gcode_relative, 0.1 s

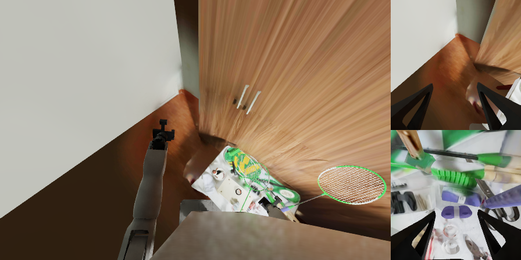R 147 -476 34, 20 -24 -95, -76 -65 1, 89. L 585 291 470, 76 9 -64, -1 -99 -15, 89. Base. Camera 163 62 1208, 50 3 -86, 1 -100 -3

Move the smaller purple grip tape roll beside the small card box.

T1 G91 G1 X-3.7 Y-0.5 Z-4.0 A0.0 B0.3 C0.0 S89.7
